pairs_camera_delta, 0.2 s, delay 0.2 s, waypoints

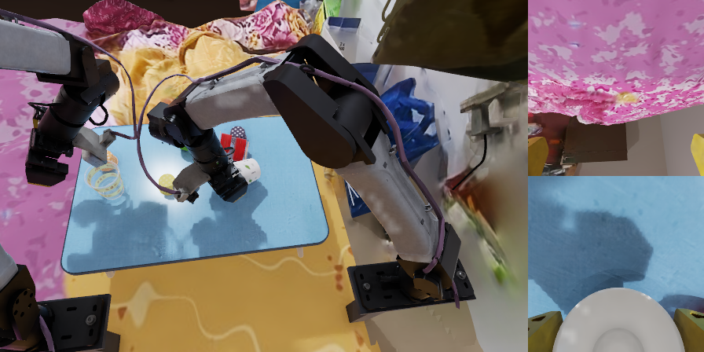R -87 12 710, 15 46 88, -61 -66 45, 71. L -429 -36 604, -70 53 47, 28 82 -51, 94. Camera 662, 6 -53 -84

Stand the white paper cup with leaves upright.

R: position x=-10 y=-17 z=-38 rotation rx=-7.6 ry=-12.2 rz=+7.1 grip=-2 | L: position x=+1 y=+0 z=+0 rotation rx=-0.1 ry=-0.5 rz=+0.0 grip=+1
